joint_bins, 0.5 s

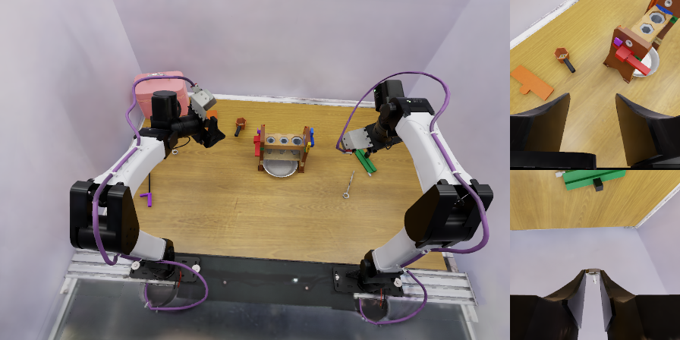R joints 4 93 90 -65 17 -107, 379 -357 217, 37 -25 -89, 90 34 28, 20. L joints -4 81 58 -5 40 18, 389 182 204, 63 -68 -37, -73 -68 1, 62. Camera -171 36 843, 54 2 -84, 6 -100 2

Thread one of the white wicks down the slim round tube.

135 140 225 76 105 146 0 128 128 128 128 128 128 180
